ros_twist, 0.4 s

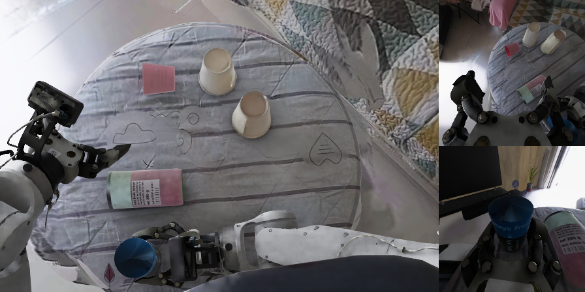R 241 165 69, 0 100 -5, 100 0 0, 70. L 448 202 195, 66 -46 -59, -57 -82 0, 121. Camera 192 28 1028, 24 -2 -97, -10 -99 0

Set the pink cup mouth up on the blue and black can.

right_twist: {linear: {x: 0.005, y: -0.001, z: -0.012}, angular: {x: 0.00, y: 0.00, z: 0.00}}
right_gripper: {position: 0.046}
left_twist: {linear: {x: 0.000, y: 0.000, z: 0.000}, angular: {x: 0.00, y: 0.00, z: 0.00}}
left_gripper: {position: 0.121}
